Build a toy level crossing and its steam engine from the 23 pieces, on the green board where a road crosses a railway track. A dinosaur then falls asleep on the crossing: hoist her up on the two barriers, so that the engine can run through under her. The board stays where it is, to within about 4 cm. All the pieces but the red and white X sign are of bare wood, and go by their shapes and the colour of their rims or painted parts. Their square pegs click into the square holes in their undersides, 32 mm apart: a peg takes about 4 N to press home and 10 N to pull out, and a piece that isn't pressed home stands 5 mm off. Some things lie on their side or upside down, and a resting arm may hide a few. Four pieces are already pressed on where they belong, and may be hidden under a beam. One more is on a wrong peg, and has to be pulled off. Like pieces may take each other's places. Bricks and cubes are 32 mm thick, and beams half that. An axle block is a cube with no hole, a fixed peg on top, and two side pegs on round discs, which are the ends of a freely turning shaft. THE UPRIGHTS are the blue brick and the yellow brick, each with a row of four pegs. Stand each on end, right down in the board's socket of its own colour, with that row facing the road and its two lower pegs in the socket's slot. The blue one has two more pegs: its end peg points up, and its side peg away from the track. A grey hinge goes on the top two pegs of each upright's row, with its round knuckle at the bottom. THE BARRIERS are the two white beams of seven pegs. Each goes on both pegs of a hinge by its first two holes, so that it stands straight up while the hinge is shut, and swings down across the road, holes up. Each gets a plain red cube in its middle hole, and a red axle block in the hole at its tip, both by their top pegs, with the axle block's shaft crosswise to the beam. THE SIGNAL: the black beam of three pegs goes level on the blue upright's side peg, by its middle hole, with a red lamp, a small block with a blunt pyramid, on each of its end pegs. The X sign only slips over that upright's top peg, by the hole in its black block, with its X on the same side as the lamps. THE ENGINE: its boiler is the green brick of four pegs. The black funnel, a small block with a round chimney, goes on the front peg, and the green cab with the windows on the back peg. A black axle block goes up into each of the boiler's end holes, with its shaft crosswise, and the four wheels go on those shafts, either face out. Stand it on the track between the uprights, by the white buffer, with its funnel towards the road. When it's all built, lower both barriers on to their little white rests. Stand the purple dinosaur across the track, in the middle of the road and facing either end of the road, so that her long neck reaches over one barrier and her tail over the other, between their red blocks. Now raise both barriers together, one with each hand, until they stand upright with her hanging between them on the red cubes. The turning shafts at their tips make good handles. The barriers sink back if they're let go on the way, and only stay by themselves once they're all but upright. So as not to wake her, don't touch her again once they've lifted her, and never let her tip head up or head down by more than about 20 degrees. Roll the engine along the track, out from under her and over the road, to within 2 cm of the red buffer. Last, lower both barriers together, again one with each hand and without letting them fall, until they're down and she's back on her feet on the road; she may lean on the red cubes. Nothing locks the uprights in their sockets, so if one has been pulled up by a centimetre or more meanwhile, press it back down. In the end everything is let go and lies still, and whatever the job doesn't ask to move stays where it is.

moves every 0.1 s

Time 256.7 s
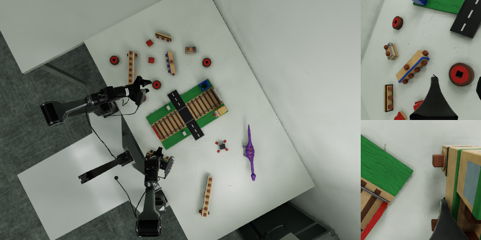C588 R469817207500600499465499406031 L457800305570564530469566432048

hold
hold
R500492502502497501490 L502493501497498502500
R499485505504495503490 L504486503494496503500
R497482508508490506490 L504488505489493507500
R496483510510487508490 L504496506486491511500
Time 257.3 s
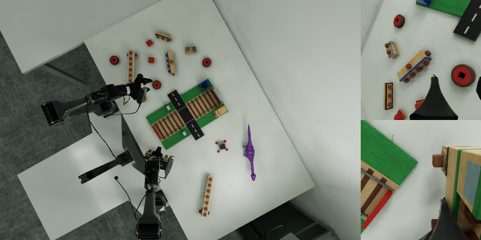C588 R467812209496600504471503404031 L459796307567568529470561426048

R496486511512484508490 L502505506483489513528
R497487513515483507490 L502510506481488514528
R499487515517484505490 L501513506481487514516
R501488516518484504490 L502515505482487514500
R503489516519485502490 L501517504482486514500
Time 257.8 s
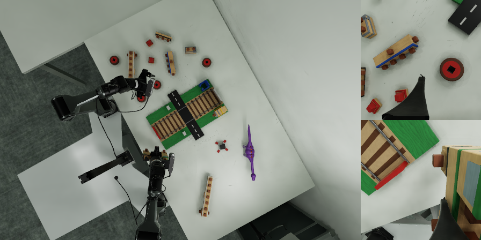C588 R466807213483596520491519402031 L460801310547586520474535410075

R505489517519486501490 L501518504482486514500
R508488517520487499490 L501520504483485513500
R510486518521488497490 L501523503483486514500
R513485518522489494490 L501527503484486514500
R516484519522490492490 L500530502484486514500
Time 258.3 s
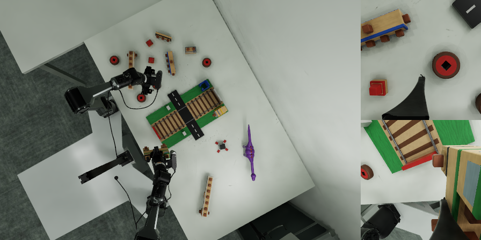C588 R468801219478588541509544410031 L461810312527596507488511401075

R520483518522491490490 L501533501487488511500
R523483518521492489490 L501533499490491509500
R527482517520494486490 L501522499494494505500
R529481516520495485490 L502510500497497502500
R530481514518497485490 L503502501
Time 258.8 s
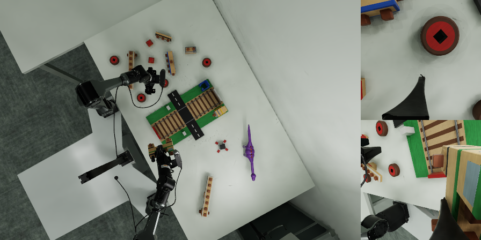C588 R476794225483578561525563427031 L461820312516599499497500400075

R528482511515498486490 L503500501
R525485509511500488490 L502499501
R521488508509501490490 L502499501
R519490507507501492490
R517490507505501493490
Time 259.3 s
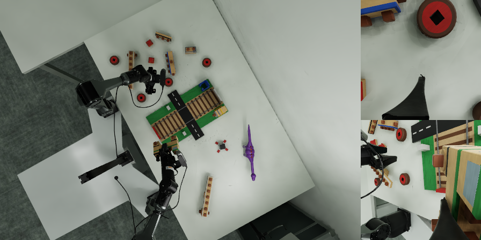C588 R482790227489571569535568435031 L462820312517599499497499400075

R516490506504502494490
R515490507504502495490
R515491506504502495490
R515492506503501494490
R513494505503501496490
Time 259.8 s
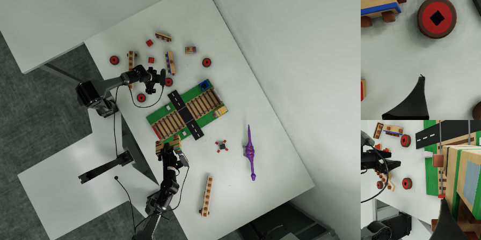C588 R485787229492569572537569437031 L462820312517599499498499400075

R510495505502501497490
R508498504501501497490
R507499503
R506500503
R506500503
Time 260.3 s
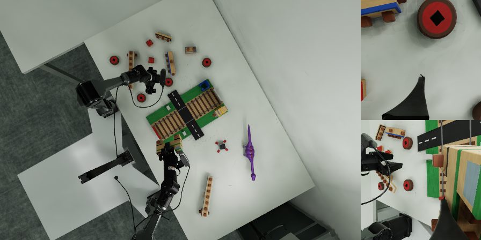C588 R486786229493569572538569438031 L462820312517599499498499400075

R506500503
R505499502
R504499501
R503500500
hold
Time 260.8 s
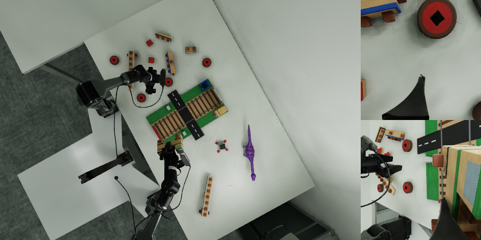C588 R487786230494569572538569438031 L462820312517599499498499400075

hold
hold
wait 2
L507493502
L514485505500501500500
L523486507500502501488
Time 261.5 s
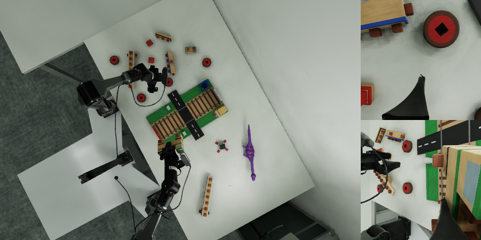C588 R487786230495569573539568438031 L466817314519598500498501400073

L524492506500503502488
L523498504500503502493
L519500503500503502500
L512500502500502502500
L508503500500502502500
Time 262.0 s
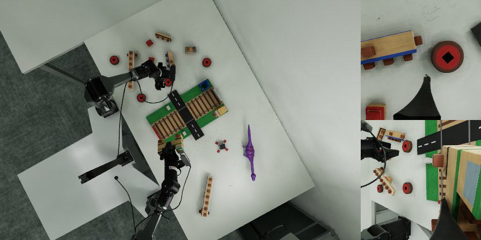C588 R487786230495569573539568438031 L475815317520598500496501400064

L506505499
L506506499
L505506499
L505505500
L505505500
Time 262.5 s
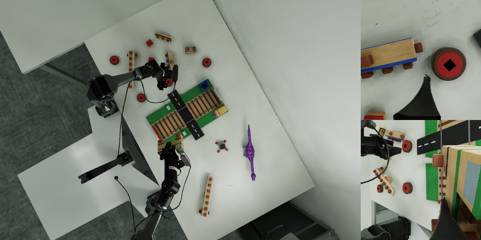C588 R487786230495569573539568438031 L478818317518598499495499400064

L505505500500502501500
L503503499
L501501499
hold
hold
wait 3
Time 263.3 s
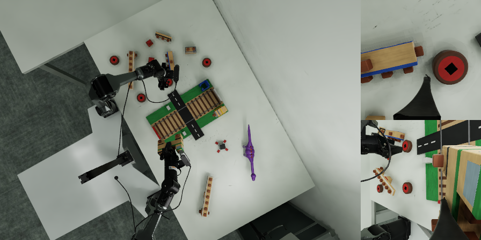C588 R487786230495569572539568438031 L479819317517598498495499400064

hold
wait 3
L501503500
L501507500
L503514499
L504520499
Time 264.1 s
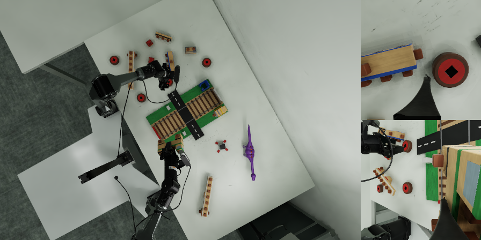C588 R487786230495569573539568438031 L480821317518598498493500400064

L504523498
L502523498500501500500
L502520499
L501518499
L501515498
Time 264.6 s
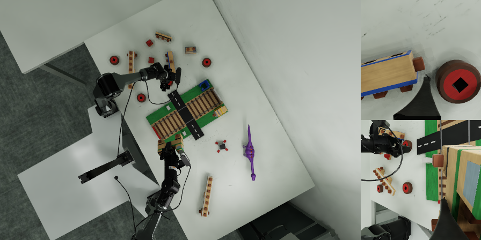C588 R487786230495569573539568438031 L481828317517598499492501400064

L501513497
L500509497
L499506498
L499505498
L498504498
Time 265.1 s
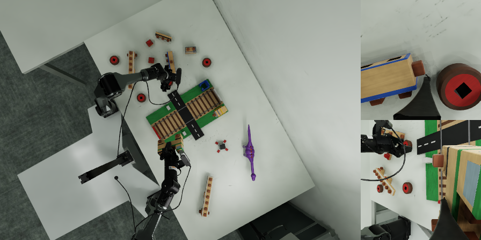C588 R487786230495569573539568438031 L481830317518598499491501400064

L498504498499498501460
L498504498499498501460
L499503498499498500460
L499503498499499500460
L499503498499499500460
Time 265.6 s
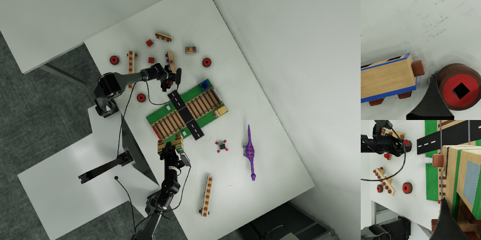C588 R487786230495569573539568438031 L481830317518598499492501400051

L498492499
L498481499500499501490
L498472491498500500490
L499463485496501499490
L499458472493503496490
L499457461491504494490
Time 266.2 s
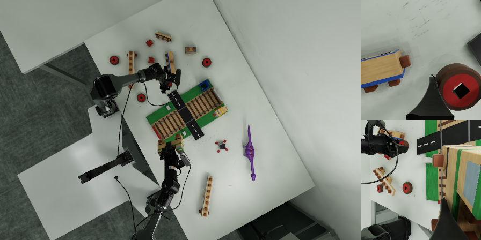C588 R487786230495569573539568438031 L481821312519598494492496400051

L498460457490505493490
L496466456489505493490
L494471458489506494490
L493472458490506494490
L492472458490507493490
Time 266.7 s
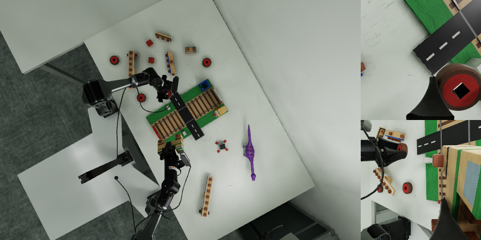C588 R487786230495569573539568438031 L480810295528594479487482402051

L492472458490507493490
L491472458489507493490
L490473457489507493490
L489473457489507493490
L488473457489508492490
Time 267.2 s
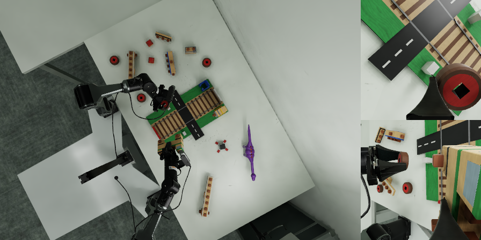C588 R487786230495569573539568438031 L478802279534587464478470407051

L487473457489508491490
L487473458489508491490
L486473458489509491490
L485473458488509491490
L484473459488509491490
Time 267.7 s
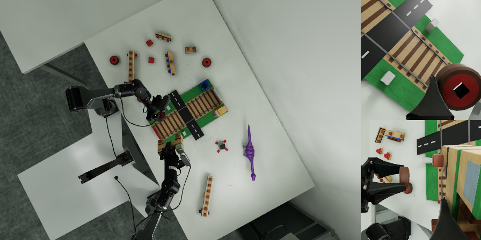C588 R487786230495569573539568438031 L474794263540576449468460414051

L483473459488509491490
L482472458488509490490
L482473461488508490490
L482475463488507490490
L484478467489507491490
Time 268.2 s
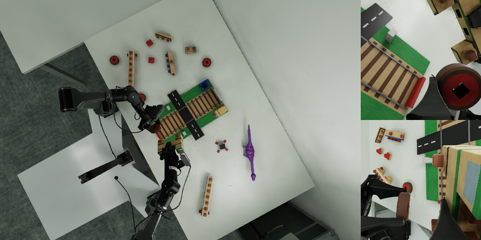C588 R487786230495569573539568438031 L467786248542562434456450425051

L486481472491506491490
L489483477493505492490
L492485483495504493490
L494489486496503494490
L496492488497502495490
